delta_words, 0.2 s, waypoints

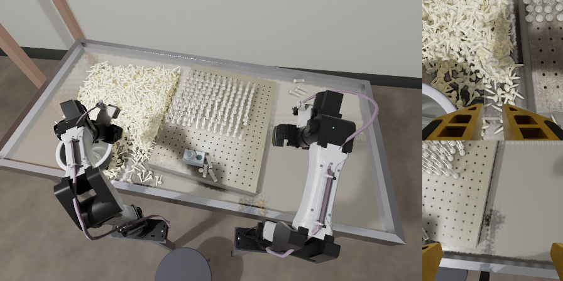R 278 607 353, 4 89 44, 100 -1 -8, 94. L -346 740 457, 21 81 55, 95 -4 -31, 15. Camera 958, 2 87 49, 100 -2 0

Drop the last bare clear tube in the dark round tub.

R right 0 L left 40 down 10 near 11 tipnear 5 ccw 5 tipleft 1 close 4
